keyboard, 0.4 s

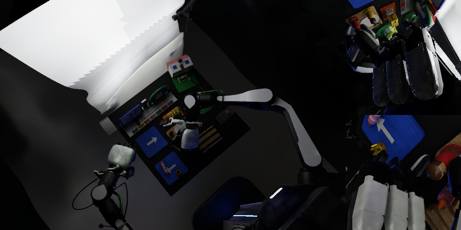R 23 1354 268, -1 100 0, -5 0 100, 18, tips 41 93 66, 43 49 71, 23 74 5, 38 72 -9, 49 71 -26. L -170 1232 151, 62 78 -9, 15 -1 99, 17, tips 34 -94 73, 35 -50 74, 17 -76 7, 31 -76 -4, 42 -79 -24. Camera 1392, 0 96 28, 100 0 0

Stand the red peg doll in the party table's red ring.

R> f7 x18 L> z4
